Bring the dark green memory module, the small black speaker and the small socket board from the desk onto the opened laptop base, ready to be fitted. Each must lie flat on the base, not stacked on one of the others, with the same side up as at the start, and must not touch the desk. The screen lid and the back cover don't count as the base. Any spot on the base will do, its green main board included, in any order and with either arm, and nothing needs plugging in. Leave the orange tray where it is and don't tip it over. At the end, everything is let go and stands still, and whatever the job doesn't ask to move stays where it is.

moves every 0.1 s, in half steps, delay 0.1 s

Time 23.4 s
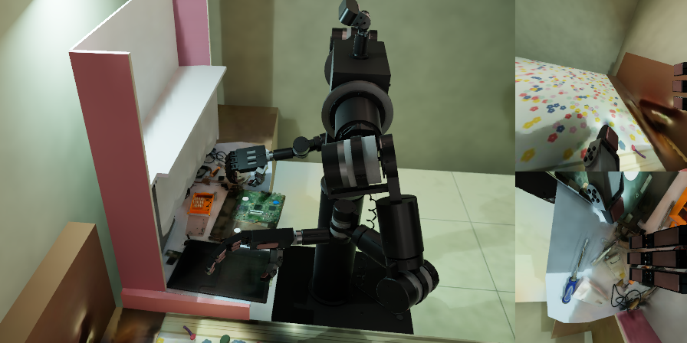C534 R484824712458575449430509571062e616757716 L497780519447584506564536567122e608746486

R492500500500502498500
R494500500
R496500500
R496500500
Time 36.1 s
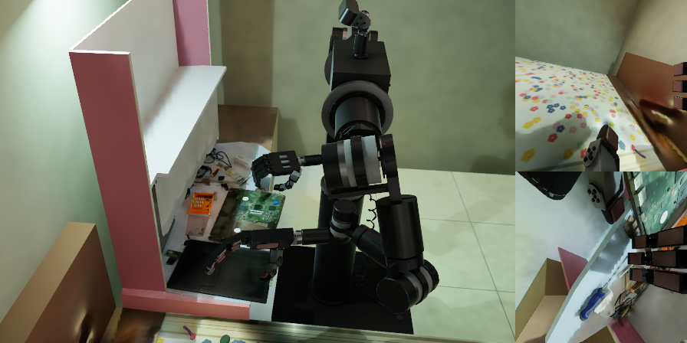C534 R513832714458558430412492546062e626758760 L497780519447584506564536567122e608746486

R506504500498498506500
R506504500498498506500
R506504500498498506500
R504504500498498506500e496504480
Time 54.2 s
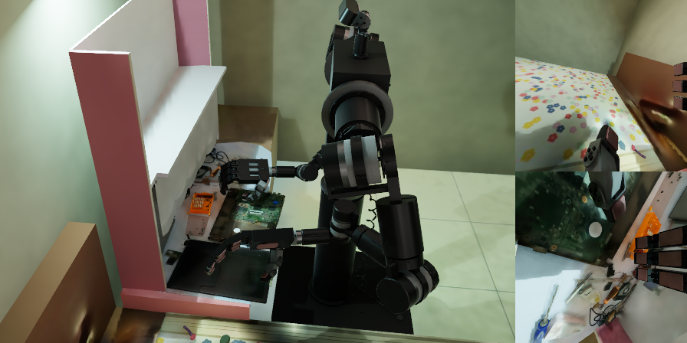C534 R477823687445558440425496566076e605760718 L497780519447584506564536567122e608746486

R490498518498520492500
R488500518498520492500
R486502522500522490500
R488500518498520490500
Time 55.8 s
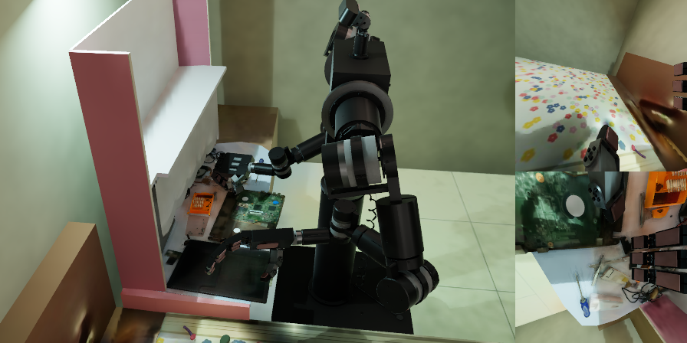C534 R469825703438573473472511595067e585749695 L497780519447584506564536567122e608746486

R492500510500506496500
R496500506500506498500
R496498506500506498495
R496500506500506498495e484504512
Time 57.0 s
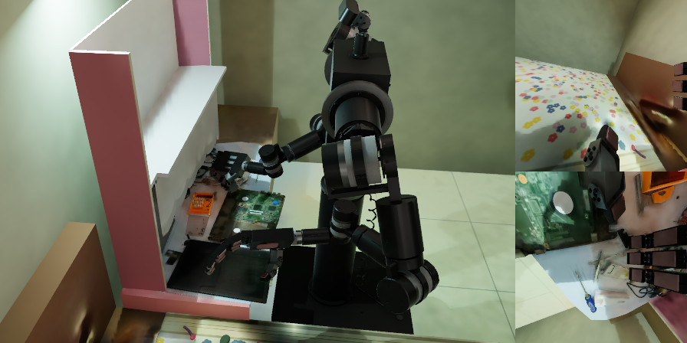C534 R467825706439577481484512598061e575748697 L497780519447584506564536567122e608746486

R494498506502504500500
R494500504500504498500
R496498504
R496498506500502498500
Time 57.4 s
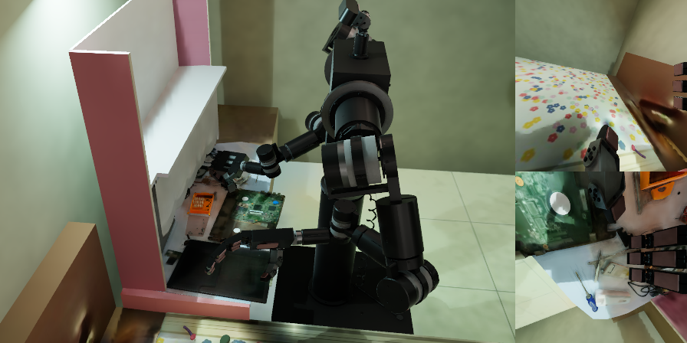C534 R466825707439577483487512598061e572748699 L497780519447584506564536567122e608746486

R498500506500504498500e486504512
Re490506512
R496498502
hold
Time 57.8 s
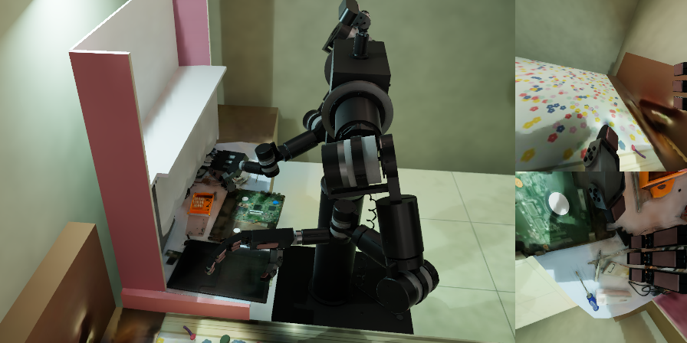C534 R466825708440578484489512599061e571748700 L497780519447584506564536567122e608746486

hold
hold
hold
hold
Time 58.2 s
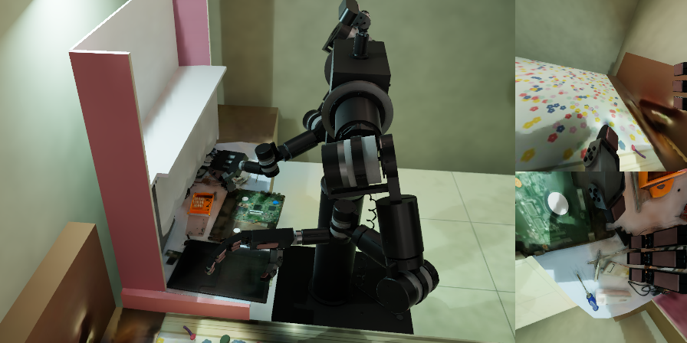C534 R466825708440578484489512599061e571748700 L497780519447584506564536567122e608746486

hold
R500504500
R500508500
R500510500
R500510500
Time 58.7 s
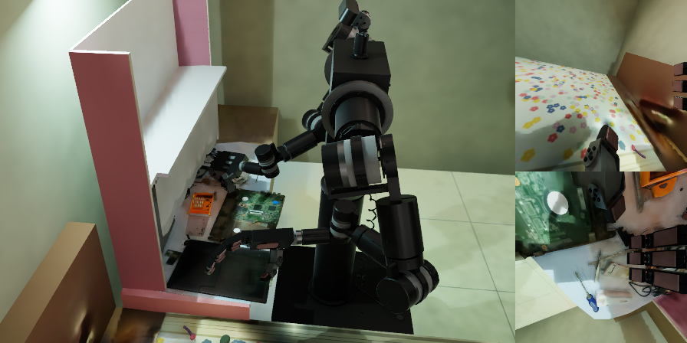C534 R466826708440578484489512599061e570748700 L497780519447584506564536567122e608746486

R500510500
R500510500e490504514
R502506504500486500500e534532536
R502500512500470500500
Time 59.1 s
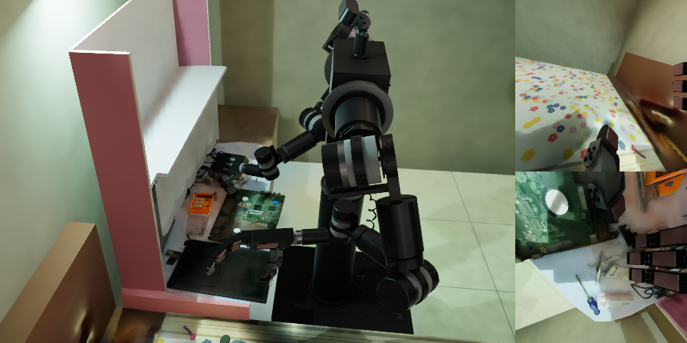C534 R466828708440578482487512598061e570749703 L497780519447584506564536567122e608746486

R512508514500468500500
R508504518500470500500
R508504518500470498500
R508502516498470500500
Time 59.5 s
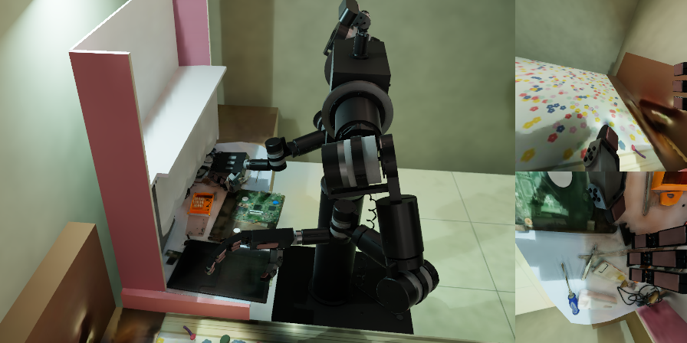C534 R466828710447578468463512592061e585758713 L497780519447584506564536567122e608746486

R508502516498468500500e546522562
R508504518500468500500e538518562
R506502520500470500500
R504502516498472500500
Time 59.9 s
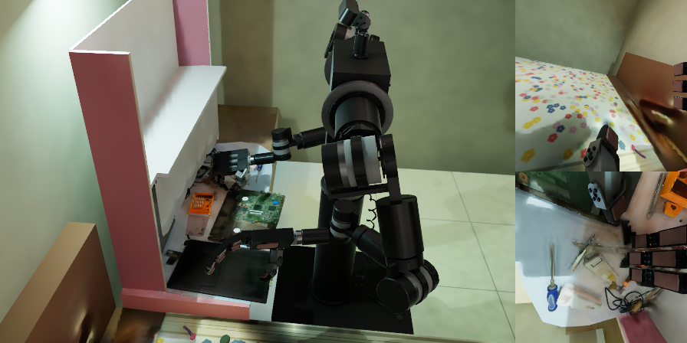C534 R467828713457578456440512579061e594762726 L497780519447584506564536567122e608746486

R502502510496484500500
R502502512500484500500
R502500510500478502500e486504608
R502500514500480500500
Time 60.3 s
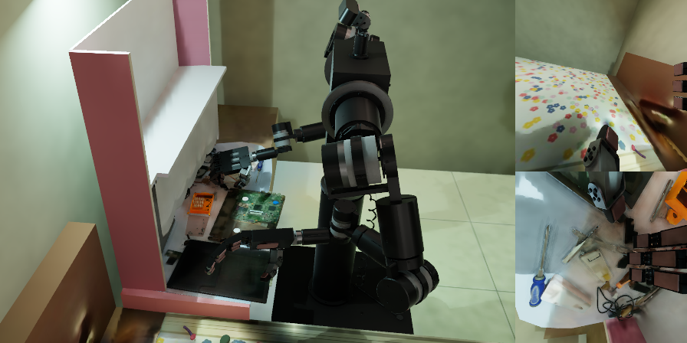C534 R468829715465578448428513568061e595763742 L497780519447584506564536567122e608746486

R500500514504482500500
R498500512502482500500e482490568
R500500510500482500500
R500500510500486500500
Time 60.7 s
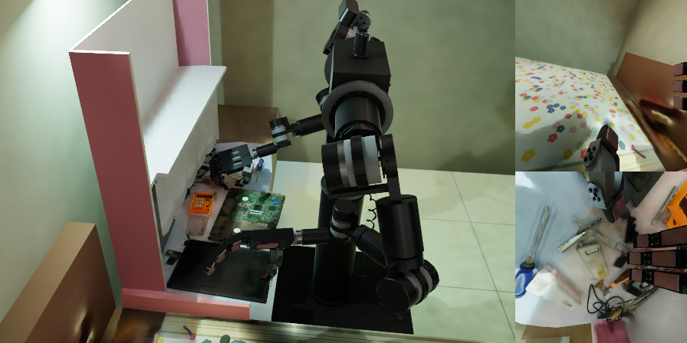C534 R468829717473578444419513557061e590762761 L497780519447584506564536567122e608746486

R498500510502488500500
R498500508500488500500
R500500508500488500500
R498500508502488500500
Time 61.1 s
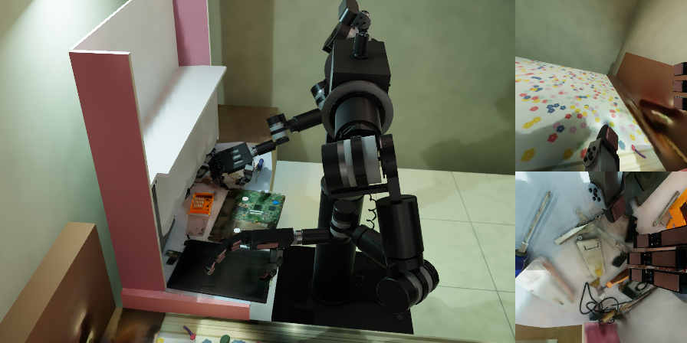C534 R468829718478578441414513549061e586759771 L497780519447584506564536567122e608746486

R498500506502490500500
R500500506500492502500
R500500506500490500500
R500500506500490500500
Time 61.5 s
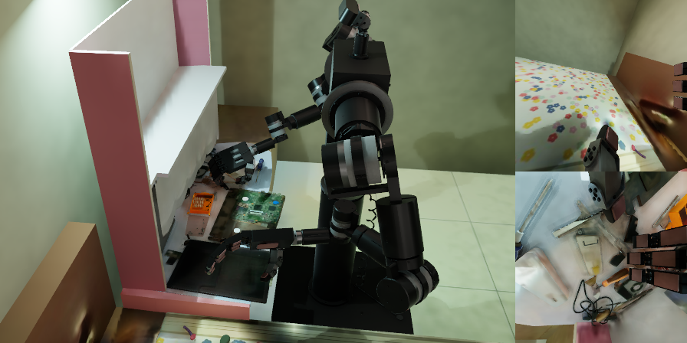C534 R468829719483578440410512542061e583756777 L497780519447584506564536567122e608746486

R498500506500488500500
R500502506500488500500
R498500508502490500500
R498500506500490500500
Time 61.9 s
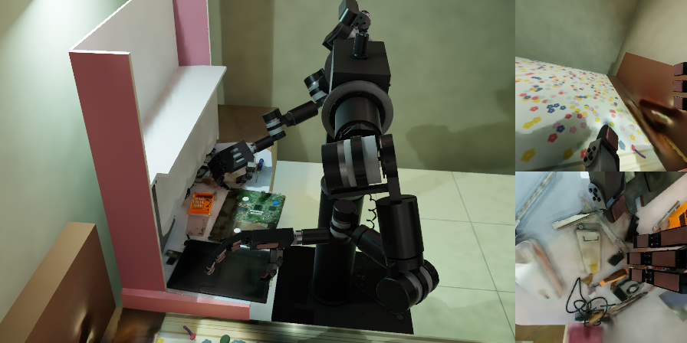C534 R468829720488578438407513533061e580753783 L497780519447584506564536567122e608746486

R498498504
hold
hold
hold
